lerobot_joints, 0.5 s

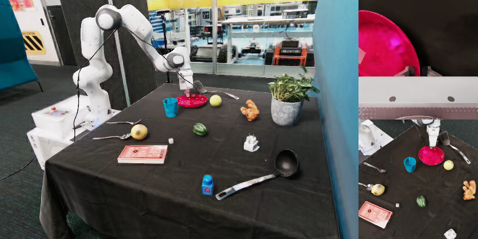R joints 2 13 32 -131 -42 138 72, 452 266 20, 22 -26 -94, -61 72 -34, 12. Camera 1011 -907 527, -42 78 -46, 90 44 -7
{"j1.pos": 2.4, "j2.pos": 12.8, "j3.pos": 31.8, "j4.pos": -131.1, "j5.pos": -42.2, "j6.pos": 137.8, "j7.pos": 72.4, "grip.pos": 15}

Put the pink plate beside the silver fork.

{"j1.pos": 2.4, "j2.pos": 12.8, "j3.pos": 31.5, "j4.pos": -131.3, "j5.pos": -42.2, "j6.pos": 137.9, "j7.pos": 72.3, "grip.pos": 0}
